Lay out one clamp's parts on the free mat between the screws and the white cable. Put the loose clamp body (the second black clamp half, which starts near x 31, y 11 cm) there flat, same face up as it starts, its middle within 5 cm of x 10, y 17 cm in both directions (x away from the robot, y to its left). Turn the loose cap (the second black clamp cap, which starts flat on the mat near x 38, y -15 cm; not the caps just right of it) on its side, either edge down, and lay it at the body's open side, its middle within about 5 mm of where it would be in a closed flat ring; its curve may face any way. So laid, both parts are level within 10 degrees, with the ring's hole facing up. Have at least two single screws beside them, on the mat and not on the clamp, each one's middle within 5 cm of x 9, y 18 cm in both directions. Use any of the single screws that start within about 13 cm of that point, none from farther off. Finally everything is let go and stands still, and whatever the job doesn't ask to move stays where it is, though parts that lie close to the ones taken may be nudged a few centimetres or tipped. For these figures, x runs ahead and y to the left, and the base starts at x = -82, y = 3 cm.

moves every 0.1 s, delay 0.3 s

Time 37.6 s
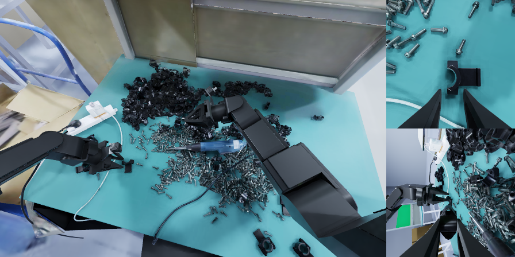C561 R497629329408539497538591514021e578600261 L438656301551586504513497401029e384564252

L528464516
L541461521503501498534
L549461522503501498534
L556461522503502497521
L556460521503503496500
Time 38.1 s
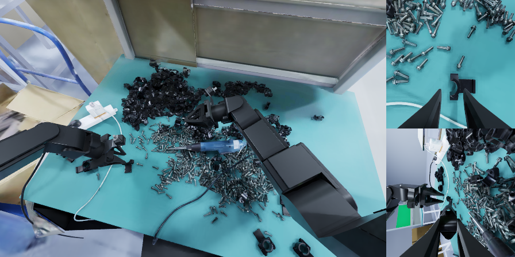C561 R497629329408539497538591514021e578600261 L445645304548588503515495401041e384563254

L552461521503502497500
L551462520502502497500
L551464517502502497500
L550466516502501497500
L544473513502499494500
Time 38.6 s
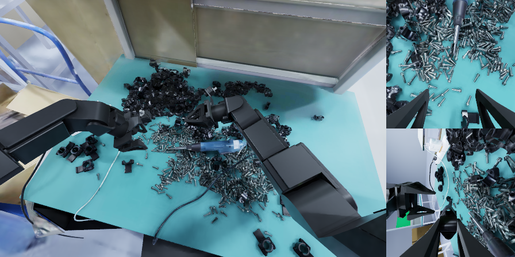C561 R497629329408539497538591514021e578600261 L468629315549587504515496401062e391566263

L536481511503497492500
L522488506502496494500
L518492506503494493500
L517494507504493491500
L517498503503494491500
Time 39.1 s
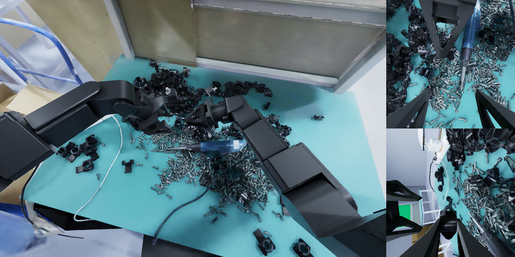C561 R497629329408539497538591514021e578600261 L486620323554583510520498402062e399570271

L511499498501497495500
L508499499501498496500
L508499501501497496500
L508502500500497496500
L508504499500497496500
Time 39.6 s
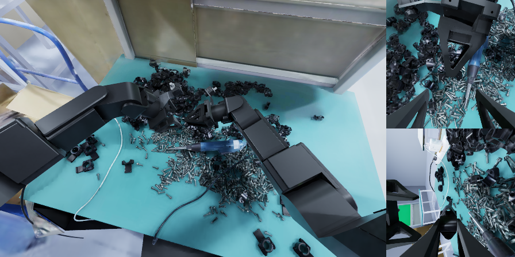C561 R497629329408539497538591514021e578600261 L491619327561577519529501404062e402574270

L505502499500498497500
L503504499
L501506500
L500506500
L500504498
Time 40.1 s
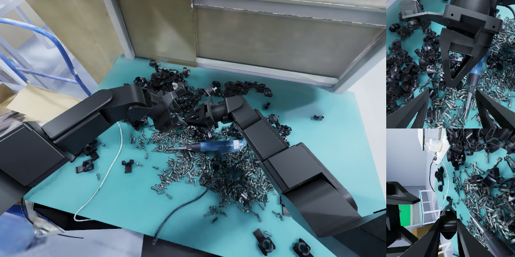C561 R497629329408539497538591514021e578600261 L495619327564574522531501405062e404576270

L499503497
L500503497
L500502497
L500502497
L499501498
hold
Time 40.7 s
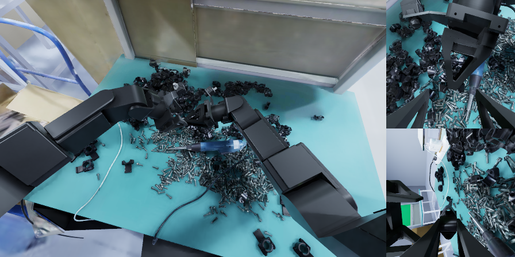C561 R497629329408539497538591514021e578600261 L495621328564574522532500405062e404577270

hold
hold
hold
hold
L501502501501500500500
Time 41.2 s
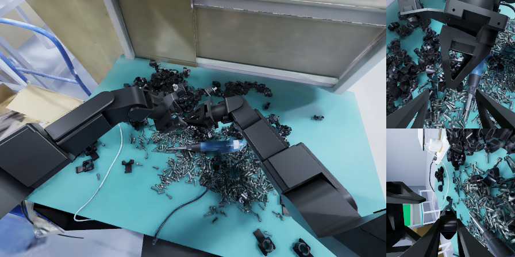C561 R497629329408539497538591514021e578600261 L495621327564574522532500405062e405577269

L503504502
L504506502500500499500
L504508502
L503509501500500500500
L503509500
L504509500
L504510500500501500500
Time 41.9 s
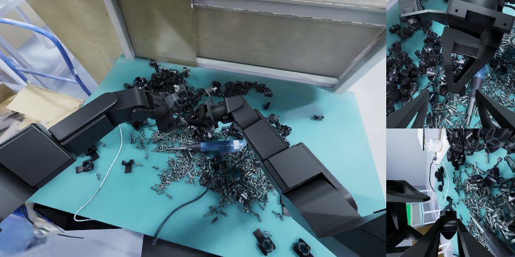C561 R497629329408539497538591514021e578600261 L496623329565572524532502405062e406578270

L503510499
L503511498
L504511498
L504509497
L503508497
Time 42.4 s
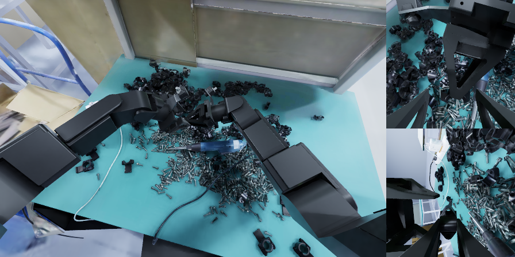C561 R497629329408539497538591514021e578600261 L497626330566571524532502405062e407579270

L502507497
L502506497
L502504497
L502504497
L502504497
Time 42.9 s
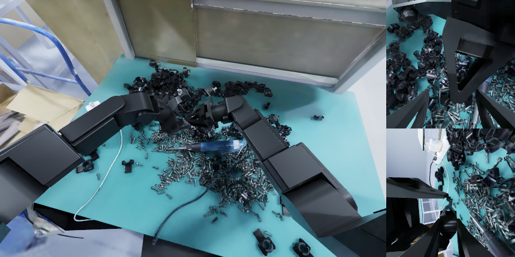C561 R497629329408539497538591514021e578600261 L498627331566571524533502405062e409580270

L501502498
hold
hold
hold
L500500500500500500473
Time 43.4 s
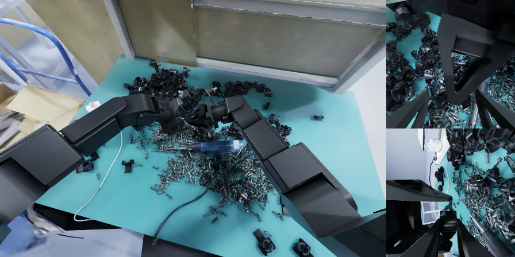C561 R497629329408539497538591514021e578600261 L499629330566572523532501405062e409580271

L500499500500500500473
L500499500500500500484
L500499500500500500493
L500499500500500500493
L500499500500500500493
R500499500500500500519
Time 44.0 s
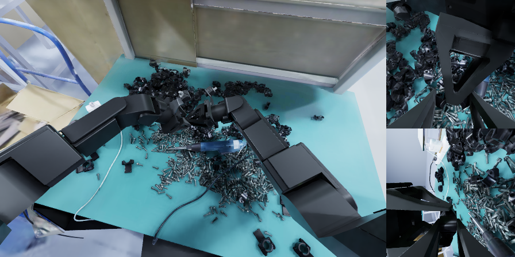C561 R497629329408539498538591514021e578600261 L499629330566572523532501405043e409580271

R500499500500500500519
R500499500500500500515
hold
hold
hold
hold
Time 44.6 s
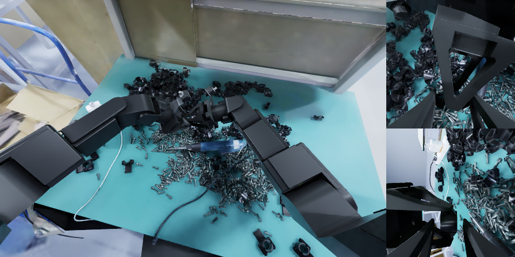C561 R497629329408539498538591514038e578600261 L499629330566572523531501405043e409580271

R505497500 L497500500
R510495500 L494501499
R521490501 L488503497499497500490
R528488501 L482505496498494501490
R534483503 L477505494496489502490
R535481502 L478499496496487502490
R527485502e527490498 L487494497499491500490
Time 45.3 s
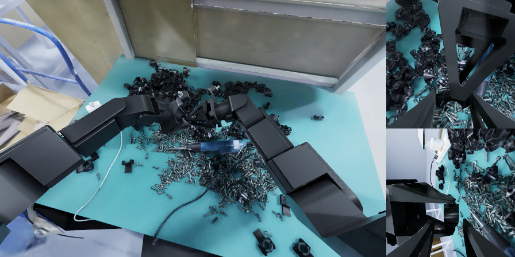C561 R503625329408539496539591514038e582599260 L496631329564573524534500406043e408581269

R526485501e528488500 L485494497498489500490
R530486500 L479497496496485502490
R521485502 L484496495498490501490
R513487504 L484496495498490500490
R511487504e517488504 L479495497497485501490
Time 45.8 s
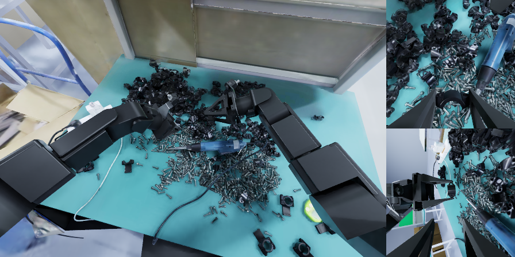C561 R518619328408539497539591512038e594596259 L486634328554578532556496417043e404582261

R511490505e518487506 L474497495496482502490
R509497503502500497500 L475498493495483502490
R499498501 L477497494496484502490
R496498500 L476496496496483502490
R497499500e505494505 L475498495496483502490
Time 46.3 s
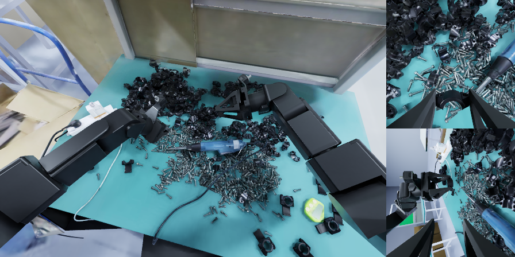C561 R524615330408539498539591513038e601592259 L476636325540583538576493435043e401585253

R498499500e506492506 L475497496496483502490
R502499501 L475497496496483503490
R504498503 L477497497497483503490
R501498502 L478498496497483502490
L480499495496483502490
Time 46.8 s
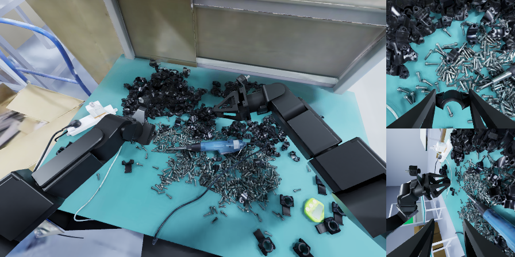C561 R522615329408539497538591513038e602591260 L462638323522589539593493464043e401587247

L480500496496483502490
Re506492505 L480500497497484501490
Re506492505 L487499498499490500490
R501502499 L488503498499492501490
L486505498498492501490
